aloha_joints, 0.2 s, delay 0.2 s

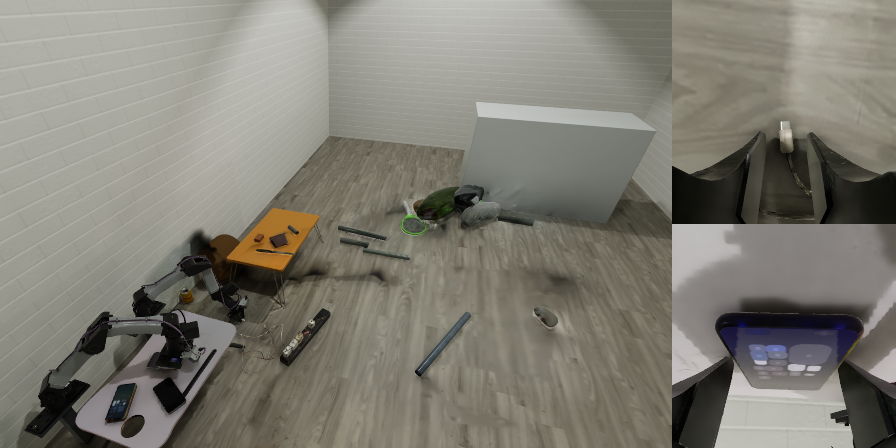R joints 42 140 115 -74 -5 29, 276 64 275, -17 -4 -98, 22 -97 0, 87. L joints 52 162 76 27 30 38, 324 543 18, 67 6 -74, 10 -99 2, 33. Camera 1237 -589 1611, -23 79 -56, 96 28 0
[0.916, 2.822, 1.328, 0.465, 0.516, 0.661, 0.38, 0.738, 2.443, 2.012, -1.297, -0.087, 0.504, 1.00]

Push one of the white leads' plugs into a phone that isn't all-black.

[0.917, 2.819, 1.312, 0.450, 0.504, 0.671, 0.39, 0.736, 2.457, 2.025, -1.310, -0.084, 0.492, 0.76]
